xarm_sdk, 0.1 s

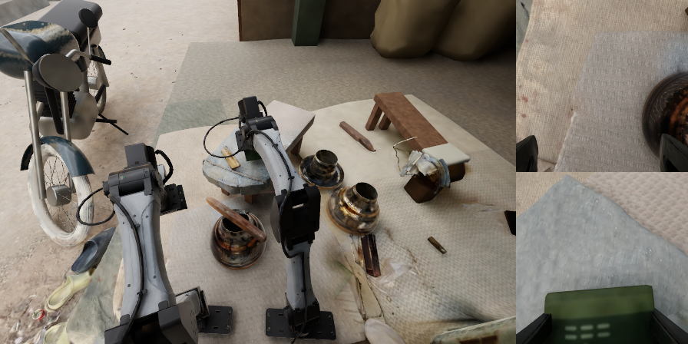R 514 24 266, 66 13 -74, 26 -96 6, 57. L 220 247 266, 37 20 -91, 40 -91 -3, 79. Camera -120 -28 802, 67 3 -74, 5 -100 1
right.set_servo_cartesian([514.1, 24.2, 266.2, 175.0, -42.2, 18.5])
right.set_gripper_position(496)
left.set_servo_cartesian([219.7, 247.4, 265.7, -178.1, -24.8, 23.0])
left.set_gripper_position(687)

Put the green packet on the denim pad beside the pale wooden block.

right.set_servo_cartesian([519.0, 35.9, 254.2, 174.5, -42.2, 24.6])
right.set_gripper_position(455)
left.set_servo_cartesian([219.6, 247.5, 265.7, -178.0, -24.7, 23.0])
left.set_gripper_position(690)
